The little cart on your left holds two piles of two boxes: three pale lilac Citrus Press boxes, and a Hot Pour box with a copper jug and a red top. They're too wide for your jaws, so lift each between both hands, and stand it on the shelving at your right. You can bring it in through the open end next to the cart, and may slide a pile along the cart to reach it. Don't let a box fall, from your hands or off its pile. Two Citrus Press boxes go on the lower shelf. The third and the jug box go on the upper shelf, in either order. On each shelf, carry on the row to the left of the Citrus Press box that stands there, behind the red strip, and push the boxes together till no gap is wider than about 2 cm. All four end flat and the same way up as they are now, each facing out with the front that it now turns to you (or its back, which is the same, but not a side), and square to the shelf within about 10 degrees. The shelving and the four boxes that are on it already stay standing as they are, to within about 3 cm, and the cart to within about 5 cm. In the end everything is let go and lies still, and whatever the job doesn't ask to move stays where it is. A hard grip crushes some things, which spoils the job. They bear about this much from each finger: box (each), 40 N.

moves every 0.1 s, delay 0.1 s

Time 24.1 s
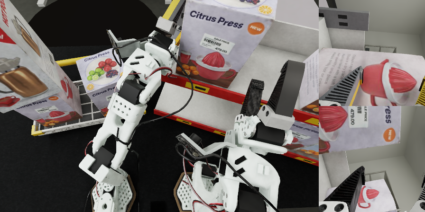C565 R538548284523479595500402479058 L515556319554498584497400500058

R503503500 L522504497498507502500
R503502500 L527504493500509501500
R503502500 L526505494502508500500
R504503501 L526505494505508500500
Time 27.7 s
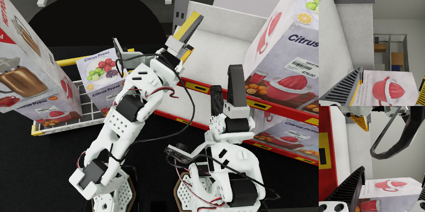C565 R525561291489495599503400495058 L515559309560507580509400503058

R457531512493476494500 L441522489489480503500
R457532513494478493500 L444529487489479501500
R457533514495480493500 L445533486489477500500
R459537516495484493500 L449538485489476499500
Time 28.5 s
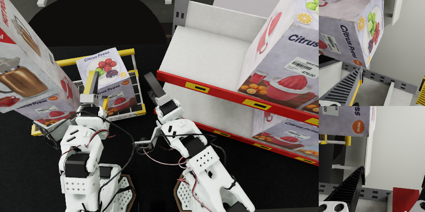C565 R495589305447511584490401506058 L471585297500535594495406535058

R488546516495500499500 L467548488490478498500
R494543512496501500500 L474548493488483499500
R499540510496502501500 L479548496487488499500
R501531507496502501500 L487537499490494500500
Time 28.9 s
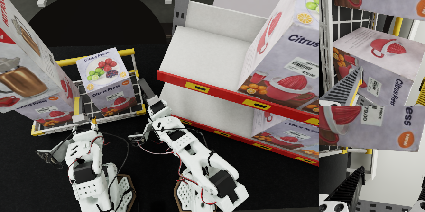C565 R490605311447513583490401510058 L458605293476550583480414546058

R502522504497502501500 L493525500493498501500
R501509502 L497512501497500502500
R500503501 L499504500
hold
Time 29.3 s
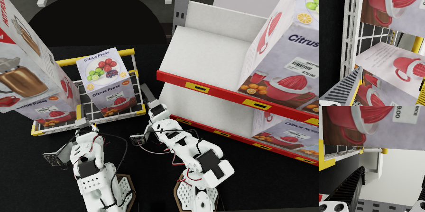C565 R491613312448516584491401514058 L455613293473557578477418552058

hold
hold
hold
hold
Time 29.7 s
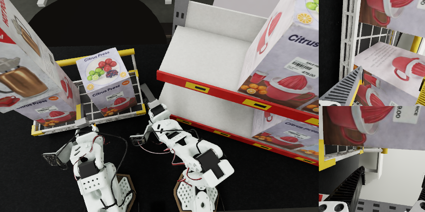C565 R491613312448516584491401514058 L455613293473556578478417552058

hold
R499500503 L498501505501500500500
R498499505 L496501509503500501500
R496499509 L494503515505500502500
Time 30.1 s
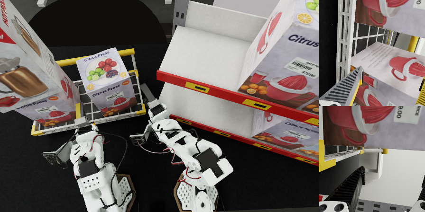C565 R490613313448516584491401513058 L455613294472553580479416549058

R494500512 L491503519507499503500
R494500513 L491504518507499503500
R494500513499500499500 L492503516509500504500
R493500513 L495503514509501505500
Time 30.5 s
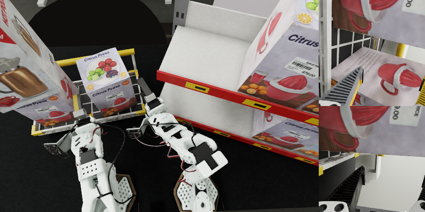C565 R488612317448515584492401512058 L451612302468541586483409537058

R492501512 L497503512509501505500
R492501511 L499502510510501505500
R491501510 L501502508509502505500
R493501508 L502503505506502504500
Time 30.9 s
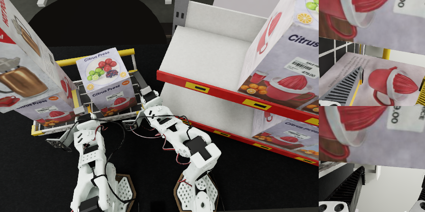C565 R485612322448515584492401512058 L449612307466523591491403522058

R494501505 L502502503504502503500
R491501499500497500500 L507502504502504501500
R487501494500495499500 L513502505500506500500
R481500489500493499500 L519501507500510500500
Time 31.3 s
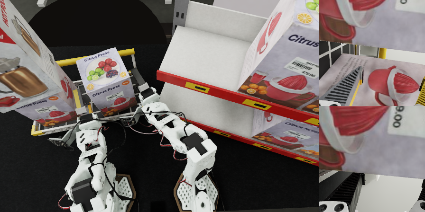C565 R483612324448515584492401513058 L450613308467517593495401516058

R476499486500491500500 L523500508500511500500
R480500487500492500500 L520500506500510500500
R481500488500492499500 L518500505500508500500
R483498488500493499500 L515498504500507500500
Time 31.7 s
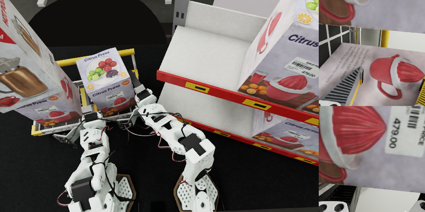C565 R480612323445515582493401513058 L454613309473517595496402517058

R484494489501493500500 L514495504501507500500
R483485488503493501500 L514485503502507501500
R484477488504493501500 L514477503504507501500
R484469488506493502500 L514468504508507502500
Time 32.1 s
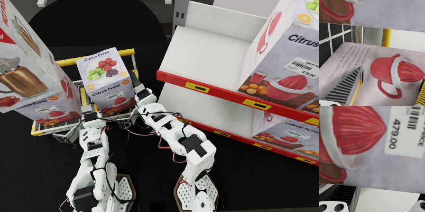C565 R480611323445517582491401515058 L454612309474521594495402520058

R483465488508493504500 L513465504509507503500
R485470489507494503500 L514470505509507503500
R487478490506494502500 L516478505507508502500
R496485491505497501500 L524485508505512502500
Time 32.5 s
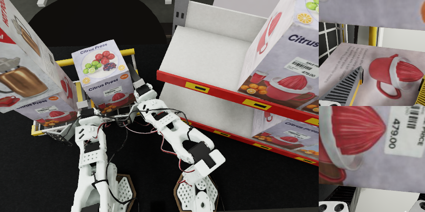C565 R481604322445514582493401512058 L454605309474517595496401516058

R506488493505500501500 L532487512505515502500
R511490494504502501500 L536490514504517501500
R512491495504503500500 L535490513504517501500
R509490496505502500500 L532490512505515501500
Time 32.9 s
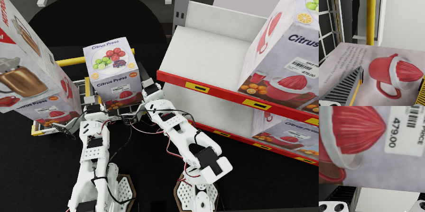C565 R488603323451514586494401513058 L461604312485516597498401516058

R507490496505501501500 L530490510505513501500
R499491495504499501500 L523490506505510501500
R491490494505496500500 L517490503505507501500
R488490494505495500500 L514490502504506501500
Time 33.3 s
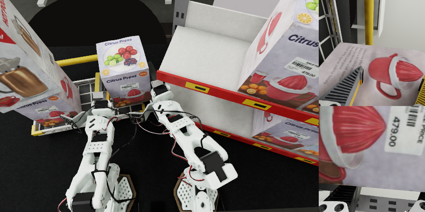C565 R494603323457514589495401513058 L466604315493516599500401516058

R489491495504495500500 L514491502504506501500
R489490495505495500500 L514491502504506501500
R489491495504495500500 L514490502504506501500
R489493495503496501500 L512492502503505500500
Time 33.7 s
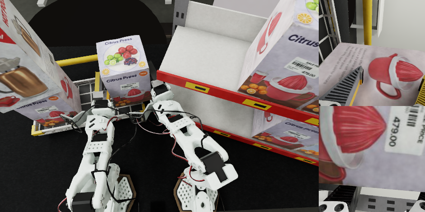C565 R494602323457512590495401511058 L466603315493515599500401515058

R490495495503496500500 L510495501502505500500
R490496495502496500500 L510495501502504500500
R491497496501497500500 L509497501501504501500
R491498496501497500500 L509497500501504500500
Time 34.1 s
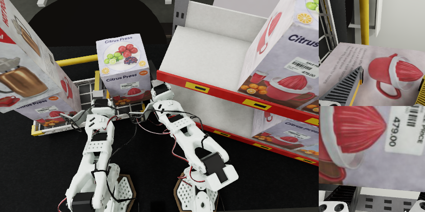C565 R494601323457511590496401510058 L466602315493513599500401513058

R491498496501497500500 L508497500501504500500
R491498496501496500500 L508498500501504501500
R491498496501496500500 L508498500501504500500
R491498496501497500500 L508497501501504500500
R491498496501496500500 L509497501501504500500
R491498496501496500500 L509497500501504500500
R491498496501497500500 L508497500501504500500
R491498496501496500500 L508498500501504500500
R498498494501498500500 L515498502501507500500
R506499493501501500500 L522498503501510500500
R519500491501505499500 L535499505501515500500
R528500489500508499500 L543500506500518500500
R533500489500510499500 L548501505500520500500
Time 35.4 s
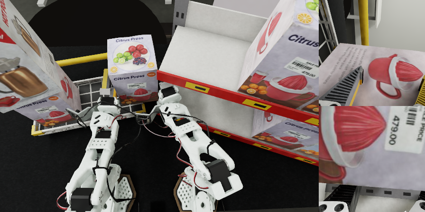C565 R502601321465510593497401510058 L473602317504513599502401513058

R533501489500511500500 L550501503500520500500
R532502489500511500500 L549501499500519500500
R530501488500511500500 L547501496500518500500
R532501486500513500500 L549501492500519500500
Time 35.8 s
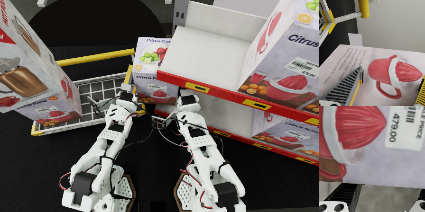C565 R517602317483511598498401510058 L488603319525513596505401513058

R535501485500515500500 L551501489500520500500
R535501485501516499500 L551501486500520500500
R534500484501516499500 L549501483501519500500
R528501487500514500500 L543501483501517500500
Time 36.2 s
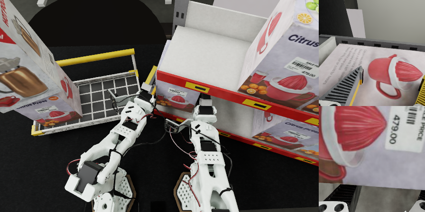C565 R532602310505511599501401511058 L504603318543514589507401511058

R523501489501512500500 L537502484500514500500
R513506494499507500500 L526506487499510500500
R506510498498503500500 L519509489499508500500
R503516500496501501500 L513516493496505502500
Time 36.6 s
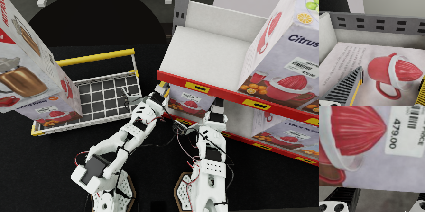C565 R540603307519510598502401510058 L512605316552513584508401510058

R502523501493501502500 L511522494494504502500
R503518500494502501500 L508518495495503501500
R505513499496503501500 L505512496496502501500
R512510496496506501500 L498508500497499501500
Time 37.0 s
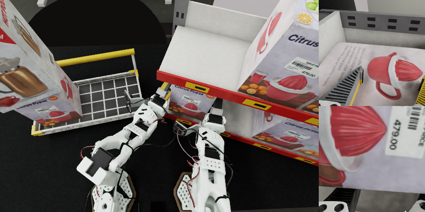C565 R541608307520513597503401512058 L513609316553515583509401512058

R517509494495509501500 L490507504497496501500
R517507494495509502500 L488507506499496505500
R515505495495508503500 L486507507502495509500
R513504494492508505500 L480510513510495524493
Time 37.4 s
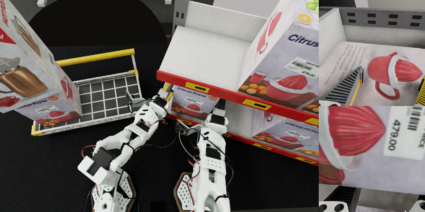C565 R543609306525515596503401514058 L514609316554516583513401510058

R513501492490508506500 L474512519518494537493
R510496489489507507500 L474514520519495542490
R508495486488507508500 L475515519518495544493
R504493481488506509500 L477513518519497544495
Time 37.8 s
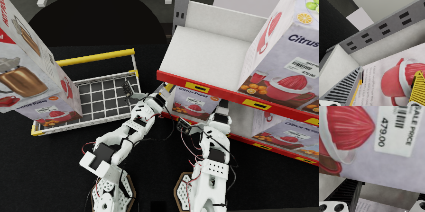C565 R544608304525530592509405529058 L510611320546515587561423481049

R500493477488506509500 L479513517519497544500
R495490472490504509500 L482513515518499544500
R491490469489502509500 L484513515518499545500
R479481469494493504500 L498510506511502528494
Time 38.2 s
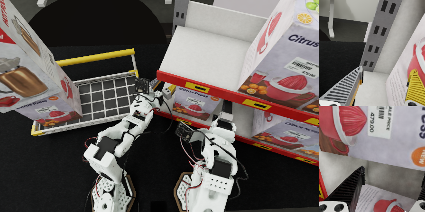C565 R541604294522547585519412544058 L508614325541513590591487460046

R470474469499483502500 L511509498503505511494
R469461487509478500500 L521507493499508504489
R472452505516477499500 L527508490497509502492
R474455514516480500500 L528507489497510501488
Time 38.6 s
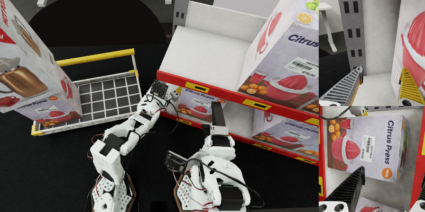C565 R528589286496539592507408539058 L517614323550510586586506449036

R476459518515484501500 L526509489496509502492
R484474515509491500500 L526509489496509502489
R492488510503496500500 L526509490497508502493
R499497507 L526509490497508502490
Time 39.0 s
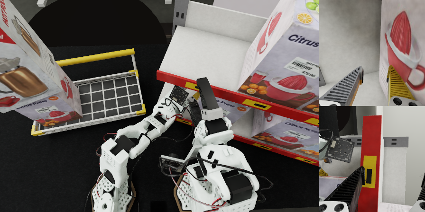C565 R518573291473518595501402519058 L532614316565510575575506434023

R503502505498503500500 L526509490497508503493
R505505504497504500500 L525509491497507503491
R505505504497504500500 L523509492497506502494
R505504504497504500500 L514509497497503502500
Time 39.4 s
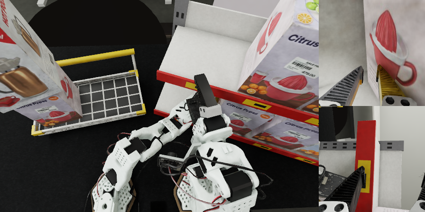C565 R517571291471517594501402518058 L546614309576510564564507423011

R505504504497504500500 L507509501497501503500
R504504503497503500500 L500509505496499503500
R503503502498502500500 L496509506497498503500
R502502501 L482508512497494502500
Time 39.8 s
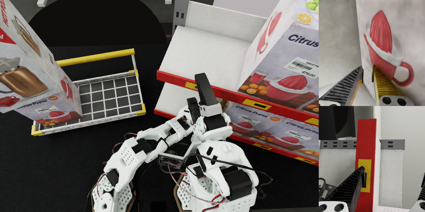C565 R517572292473517595501402519058 L551614308579511561560507421008

L469509518497490502500
L473510516496491503500
L481508516497493502500
L486507514497494502500
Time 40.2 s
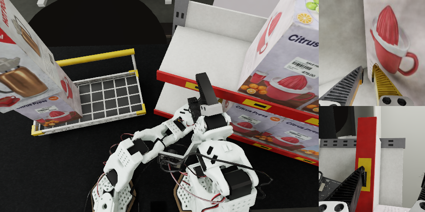C565 R518572292474518595501402519058 L548615307578511562562507422008

L486508514497494502500
L486508514497494502500
L486508514497494502500
L491506509497496501500
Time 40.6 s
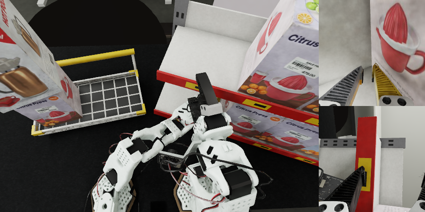C565 R518572292474518595501402519058 L546615309576512564564507423008

L494504506498498501500
L497502503
L498501502
hold
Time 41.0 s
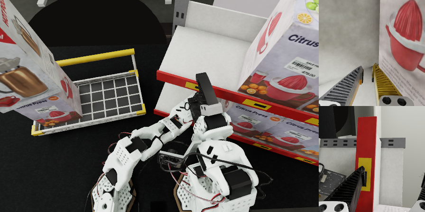C565 R518572292474518595501402519058 L544616311574513566565507425008

L499501501
hold
hold
L486504504496496505500
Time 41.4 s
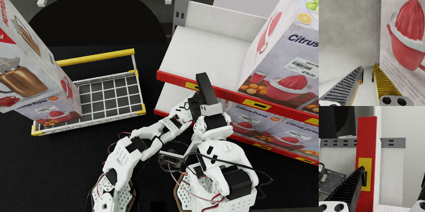C565 R518572292474518595501402519058 L544616311574513566565507425008

L472507508491492510500
L455508511487488512500
L446508509485485513500
L439508506484482512500
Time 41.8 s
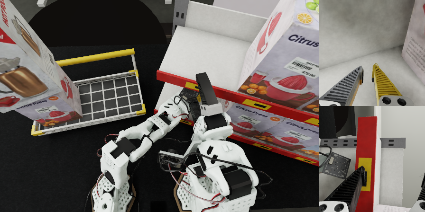C565 R518572292474518595501402519058 L530620314561534571574507433008

L436505504485481510500
L434503500487479507500
L434501497488478506500
L434500492490476503500
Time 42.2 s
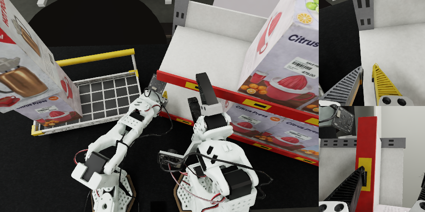C565 R518572292474518595501402519058 L503622315534557575589506455008

L435497490493474502500
L436498486494473501500
L437497483495471500500
L437499479497468499500
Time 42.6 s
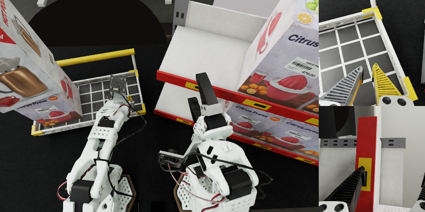C565 R518572292474518595501402519058 L476621310503567574600505492008

L437499477498467499500
L439500474499465499500
L440499472500465499500
L441499469500465500500
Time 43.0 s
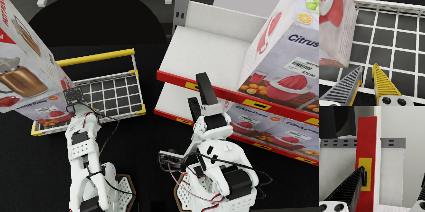C565 R518572292474518595501402519058 L450621300469570565592504539008

L442498469501465500500
L441498469501467501515
L439497471502469502515
L438496474504473505534
